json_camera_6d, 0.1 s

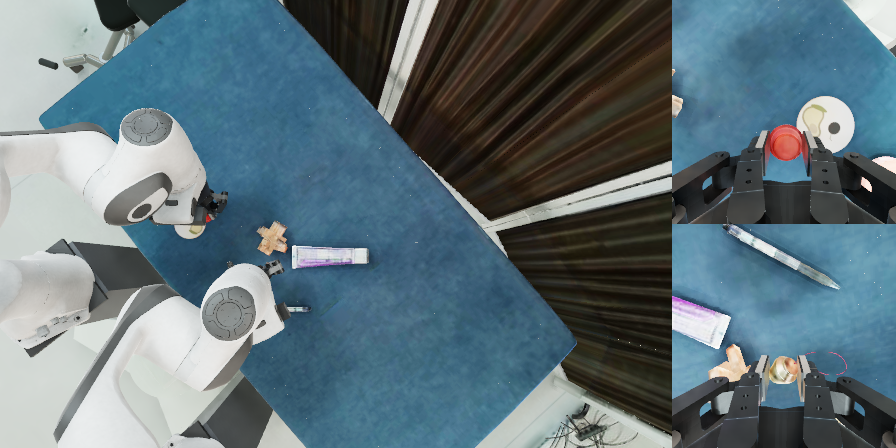R -164 102 939, -7 -5 100, -89 46 -5, 23. L -277 -25 976, -2 35 94, -100 -2 -1, 28. Camera 1048, 0 -9 -100
{"right": {"position": [-0.164, 0.102, 0.939], "rotation": [0.453, 0.889, 0.075, -0.889, 0.456, -0.045], "gripper": 0.023}, "left": {"position": [-0.277, -0.025, 0.976], "rotation": [-0.015, 0.937, -0.349, -1.000, -0.021, -0.014], "gripper": 0.028}}

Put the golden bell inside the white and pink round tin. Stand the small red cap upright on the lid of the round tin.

{"right": {"position": [-0.168, 0.113, 0.929], "rotation": [0.444, 0.894, 0.053, -0.894, 0.447, -0.045], "gripper": 0.000}, "left": {"position": [-0.310, -0.014, 0.972], "rotation": [-0.021, 0.938, -0.347, -1.000, -0.023, -0.004], "gripper": 0.000}}
